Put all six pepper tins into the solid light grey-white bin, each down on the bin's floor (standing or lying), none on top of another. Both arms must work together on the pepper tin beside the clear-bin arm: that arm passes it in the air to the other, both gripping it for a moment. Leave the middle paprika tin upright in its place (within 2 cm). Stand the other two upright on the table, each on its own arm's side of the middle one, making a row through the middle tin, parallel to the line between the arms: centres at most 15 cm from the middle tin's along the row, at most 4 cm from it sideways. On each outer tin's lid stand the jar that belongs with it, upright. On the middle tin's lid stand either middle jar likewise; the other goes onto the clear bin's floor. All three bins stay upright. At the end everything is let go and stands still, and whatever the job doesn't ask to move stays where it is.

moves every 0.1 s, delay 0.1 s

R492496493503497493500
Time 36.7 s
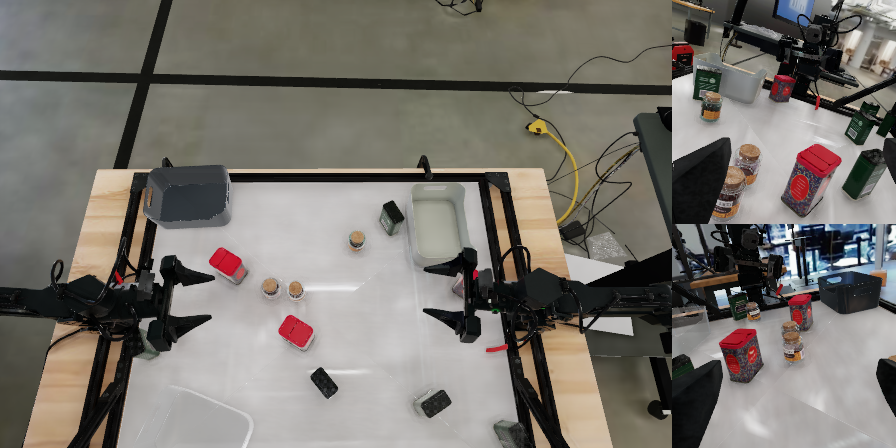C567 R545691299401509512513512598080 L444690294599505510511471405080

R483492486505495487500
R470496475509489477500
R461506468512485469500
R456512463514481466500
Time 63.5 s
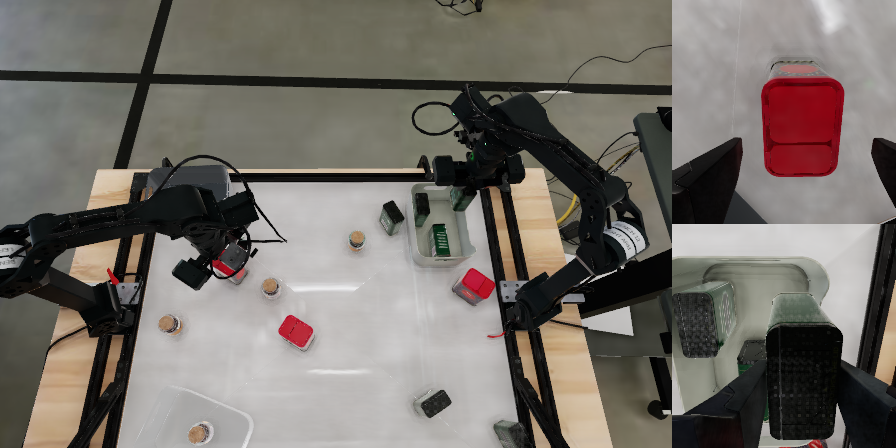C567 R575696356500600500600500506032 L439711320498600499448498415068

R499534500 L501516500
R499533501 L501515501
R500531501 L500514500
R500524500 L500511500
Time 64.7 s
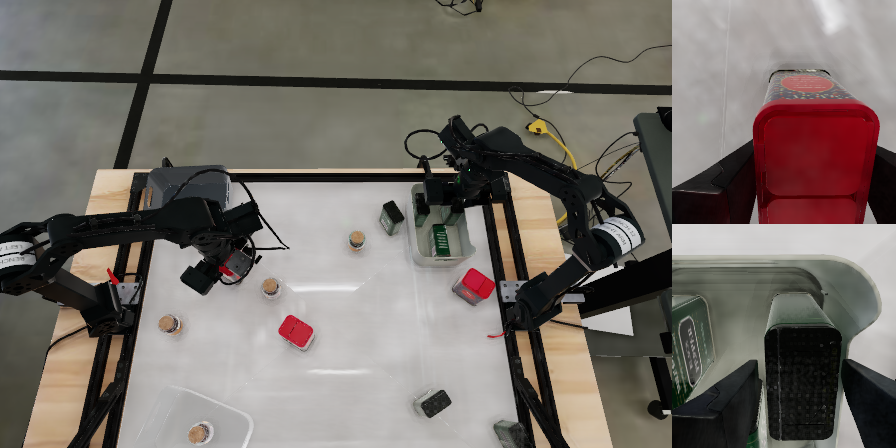C567 R575717356499600500600501505042 L440721320498600499448498415046

L500500499500500500489
hold
R499483498 L503494491
R498465497500498500500 L505487482
R483463481498489500539 L511486466499499500490
R469470465496481500539 L514489455
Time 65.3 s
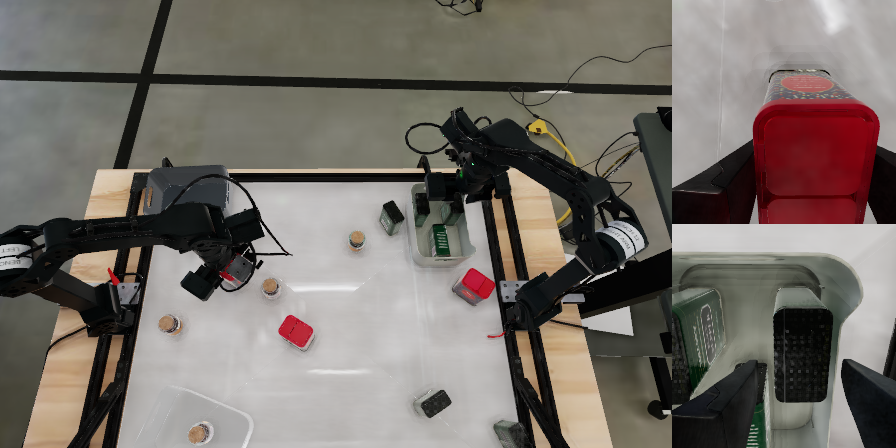C567 R574709355500600500600500508048 L441718315498600499448498415046

R462486451494475500526 L517493449499499499490
R463496444493473500507 L517495449
R468503438493473499500 L516497451500498500490
R472503436494473498500 L516498453
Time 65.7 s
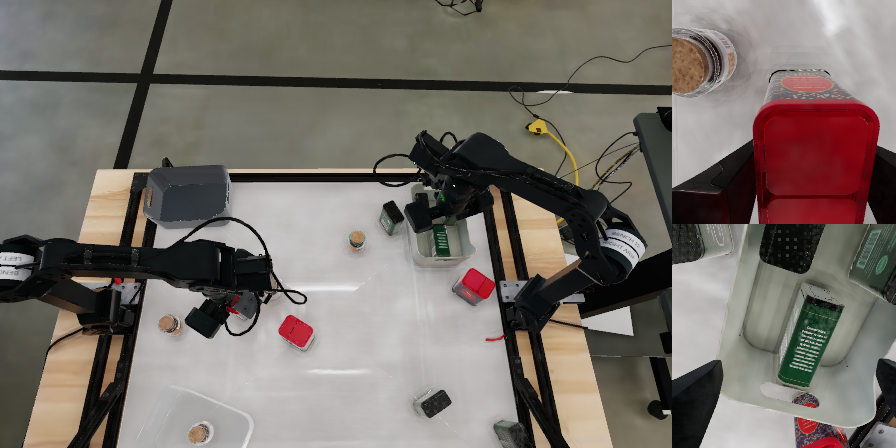C567 R560703335502600491591502541079 L448715296499600499449498414046

R478503434494474497500 L512499464
R483503432494474497500 L509499473
R490503430494474497500 L505499487
R495503430495473496500 L502499496
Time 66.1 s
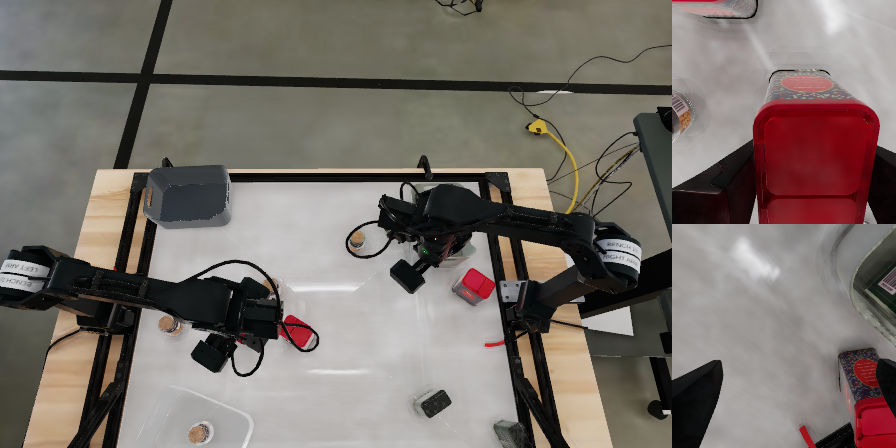C567 R551704309509599485570504571079 L452715282498600500450499413046

R502503430496473495500
R507503430496474495500
R513503431497475495500
R518503433497475494500
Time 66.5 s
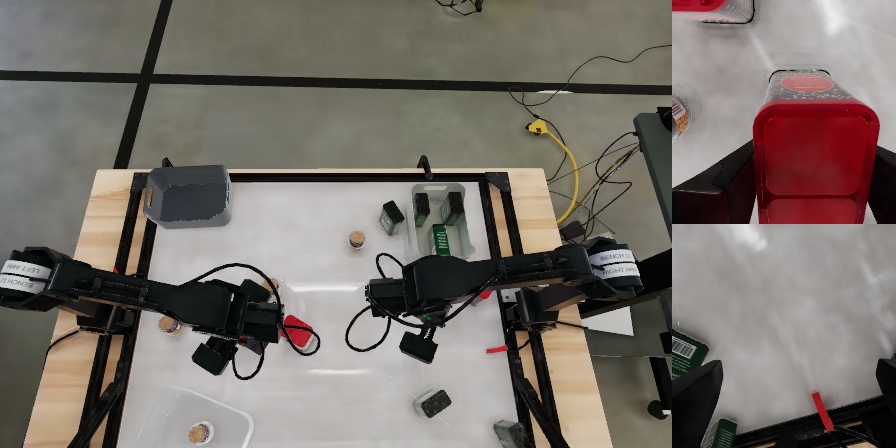C567 R552706280521597485540505592079 L452715282498600500450499413046

R524502435498474493500
R528502436498474494500
R535502440499473494500
R539502443500473493500
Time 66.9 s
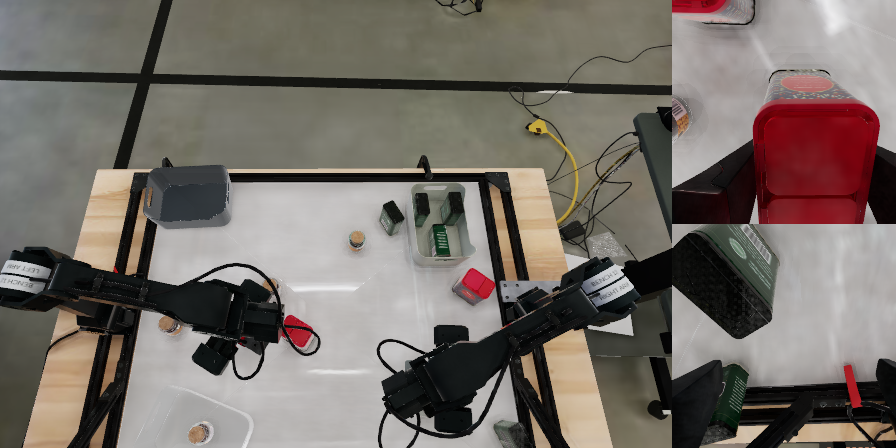C567 R563707254533594493504506600079 L452715282498600500450499413046

R544502447501473493500
R548502451501473493500
R542502463501478495500
R533502474502483496500
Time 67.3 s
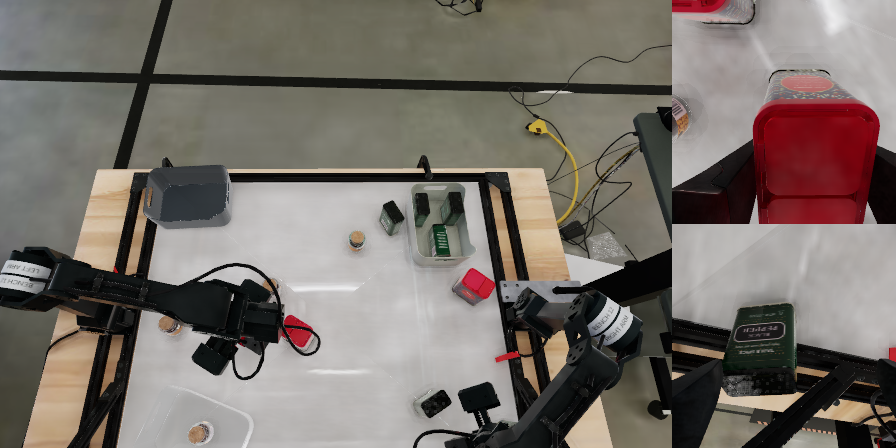C567 R581708234542591508469506595079 L452715282498600500450499413046

R517501488501491498500
R505500496500497500500
hold
hold
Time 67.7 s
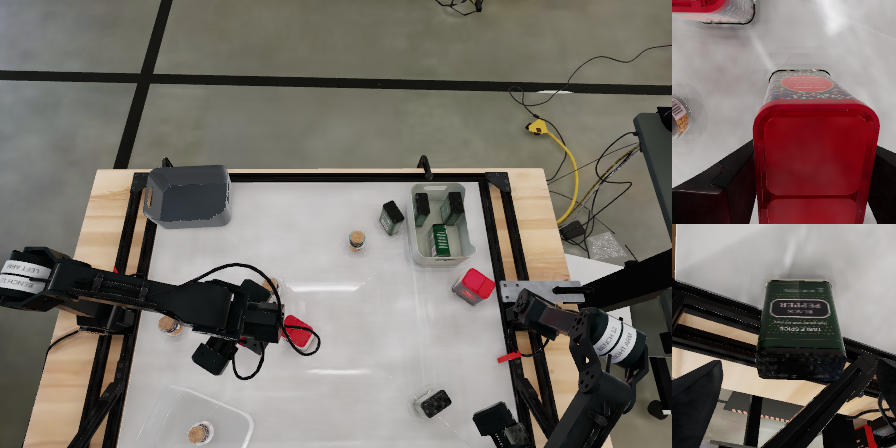C567 R587708229543589514459506591079 L452715282498600500450499413046

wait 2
R506509503504500498500 L500507500
R511518505507500496500 L500514500
R513522506505500497500 L500514499
R511521504 L500510500
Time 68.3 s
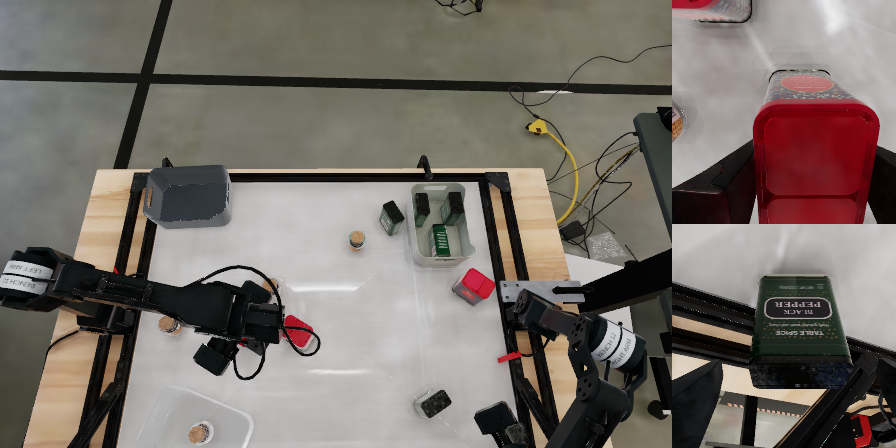C567 R590712231545587519458502591079 L452718282498600500450499413046

R508516503 L500507500
R505511502 L500504500
R503505501500500500467 L500503500499500500514
R502502500500500500467 L501501500499500500514
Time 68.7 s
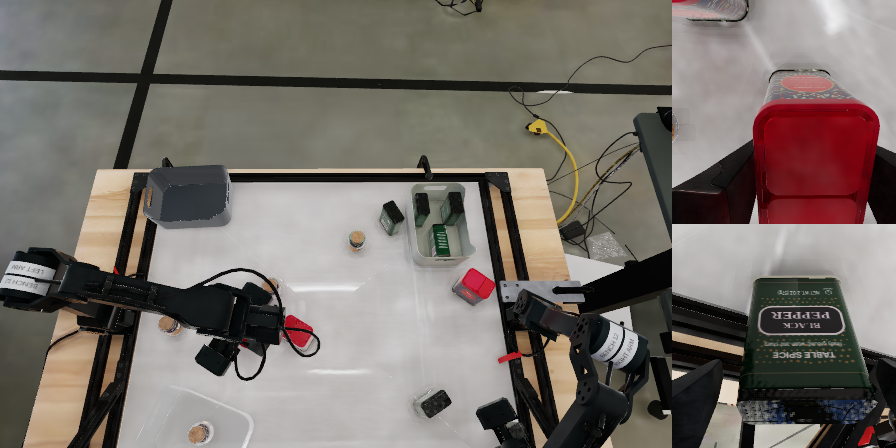C567 R593718232545587519458502591074 L452720282498600500450499413047

R501500500500500500479 L500501500500500500511
R500501500500500500490
R500501500500500500490
R500500501501500500490
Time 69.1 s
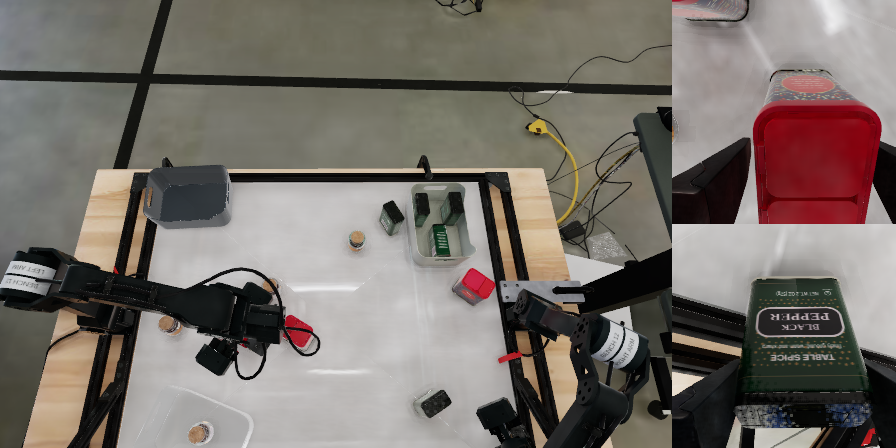C567 R593719232545587519458502591058 L452721282498600499450499413059

hold
R500483501 L500485500
R501465501 L500470500
R490453511490502506490 L503460506499496499500
R480450522481503512490 L506458512499492500500
R465462534482504515490 L513477528500483500506
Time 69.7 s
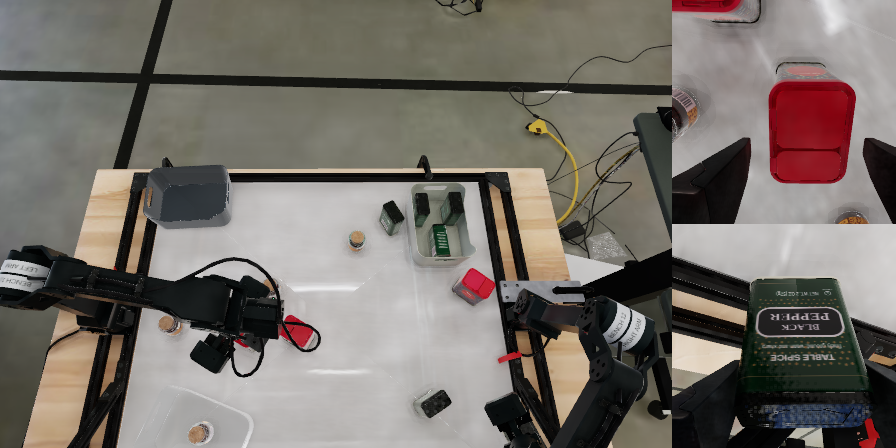C567 R590704235541590511460507591058 L453709284499600499453499412059

R456475537487505516490 L518496540500476500506
R454487546496507514490 L522516546500473500500
R455491549500507513490 L523523545500474500500
R461496555504507510490 L517523535500480500500
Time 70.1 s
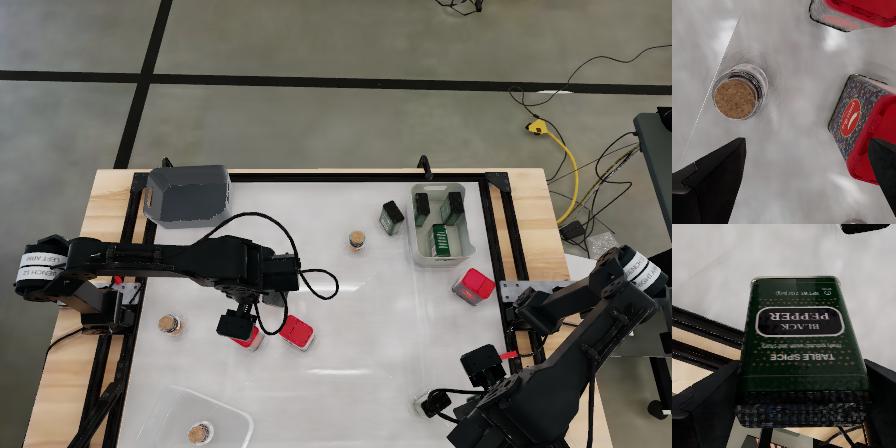C567 R573695250522597494465513593058 L460709299499600499483499402064

R465498558505508509490 L513517526500485499500
R475498562507508507490 L507509512500493499500
R480498564509507506490 L502503504
R490498566510507504490
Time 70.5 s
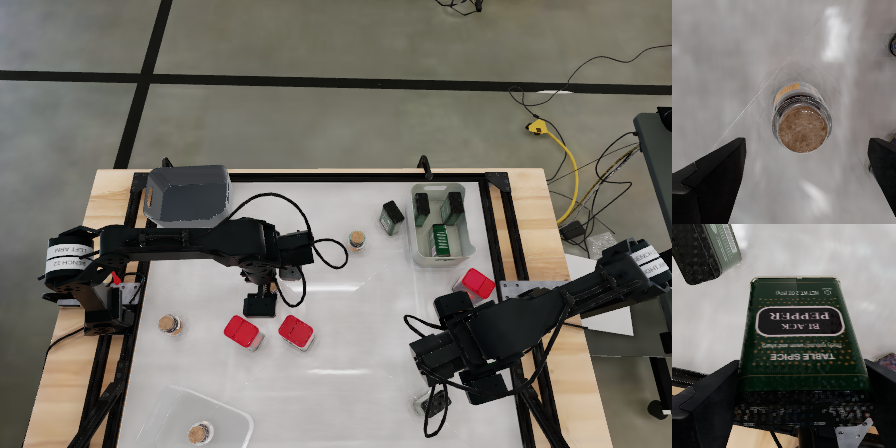C567 R560693274511599500474503597058 L464715307499600499500499400064

R496498567510508503490
R507497567510508501490
R513497566510508499490
R522497563510508496490
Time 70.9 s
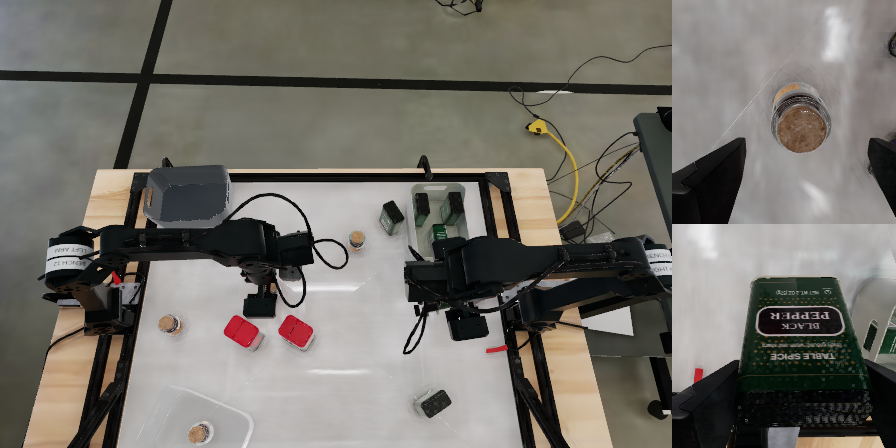C567 R559692301508599512485490598058 L464715307499600499500499400064

R529497561510508494490
R537499555508508491490
R542500551506508489490
R534506538500506488490
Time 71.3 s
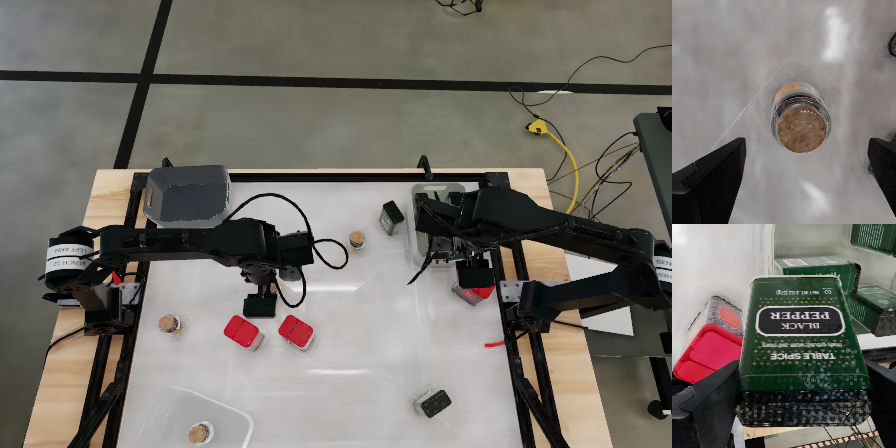C567 R573692327521595522496478598058 L464715307499600499500499400064

R523512526496504487490
R511509512496502492490
R503504503
hold
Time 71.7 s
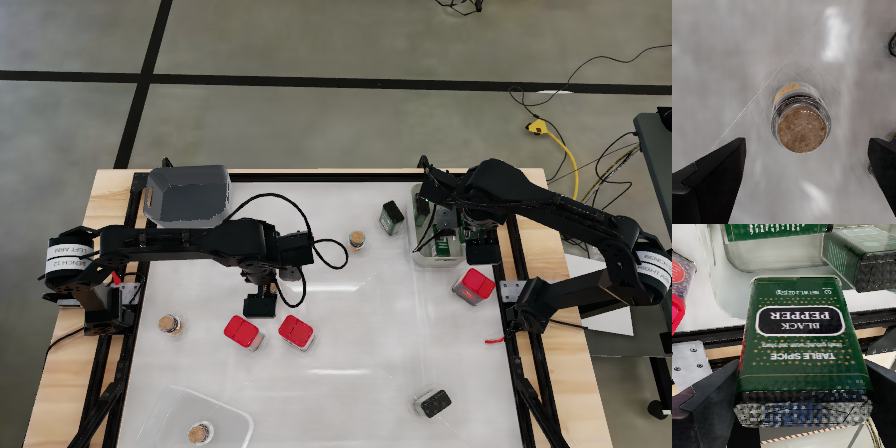C567 R580695334533593517497483598058 L464715307499600499500499400064

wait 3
R498511503495500494490 L500507501
R495523506489500489490 L500514501
R493531507486500487490 L500518500
R492532507487500487490 L500518500
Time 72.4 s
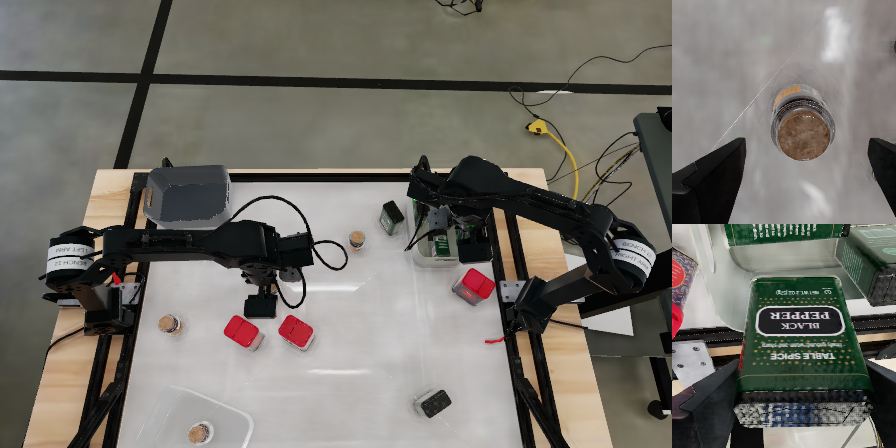C567 R578701335542590509496492600058 L464718307500600499501499400064

R495532504493500492490 L500518500
R498531502497500498490 L501517500
R499524501 L500514500
R500517500 L500512499
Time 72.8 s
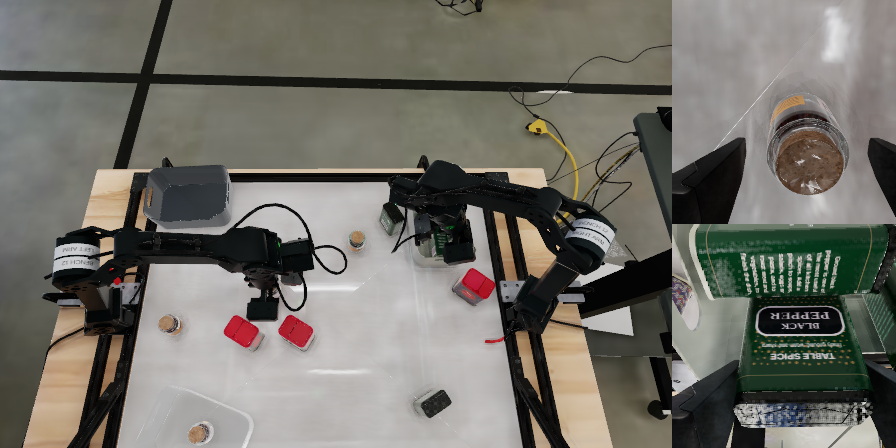C567 R577715337549587501496501600058 L464725307500600499501499400064

R500510499 L500509499
R500508500 L500506500
R500504500500500500514 L500503500500500501465
R500502500500500500510 L500502500500500500465
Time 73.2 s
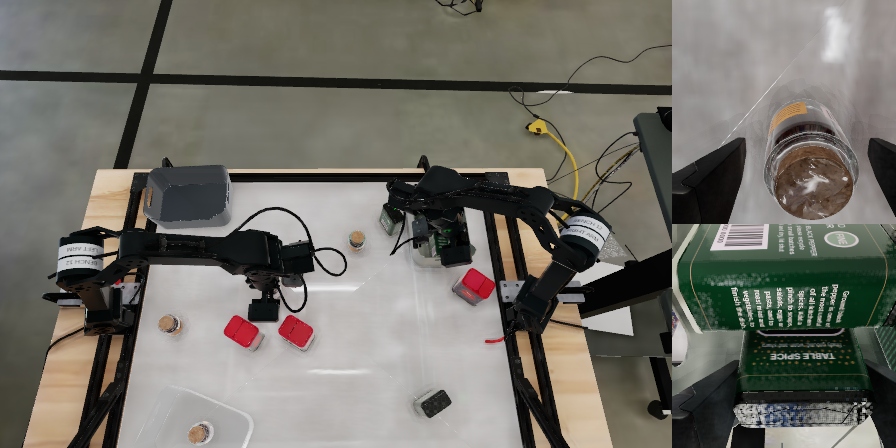C567 R577718337549587501496501600059 L464728307499600499500499400058

R500501500500500500507 L500501500500500500477
L499501499500500500489
L499501499500500500489
L499501499500500501489
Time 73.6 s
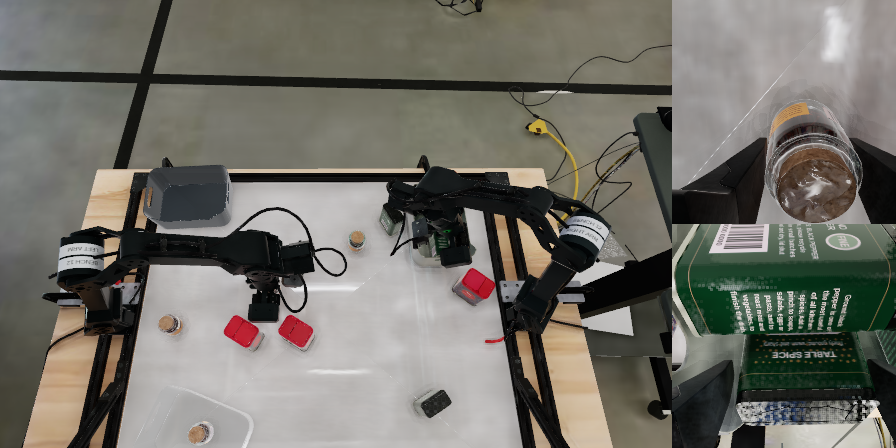C567 R577718337549587501496501600068 L464728307499600499500499400041

hold
hold
hold
hold
